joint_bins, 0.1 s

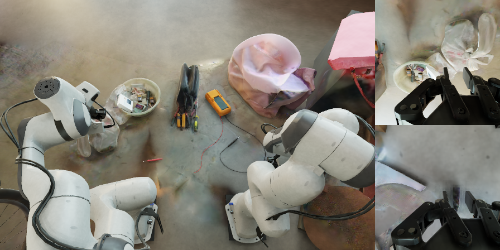R joints -86 -1 45 -166 -20 146 -13, 175 -446 24, -36 5 -93, 19 98 -2, 35. L joints 13 -53 13 -157 7 120 10, 315 407 335, 26 3 -97, -15 99 0, 31. Camera -120 32 1117, 46 -1 -89, -1 -100 1

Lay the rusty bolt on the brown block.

128 128 128 128 128 128 128 103 128 128 128 128 128 128 128 89
